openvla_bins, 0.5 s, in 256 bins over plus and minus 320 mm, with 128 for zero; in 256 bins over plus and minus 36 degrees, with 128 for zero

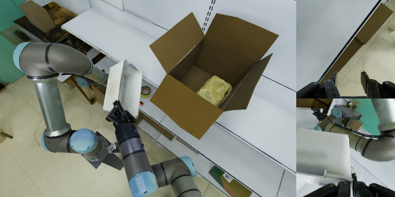R -122 23 587, -37 -73 57, -63 -25 -74, 5. L -406 -128 1277, 4 38 93, 1 93 -38, 47. Camera 1172, 0 -49 -87

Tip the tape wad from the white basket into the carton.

126 159 156 93 159 103 0 128 128 128 128 128 128 134
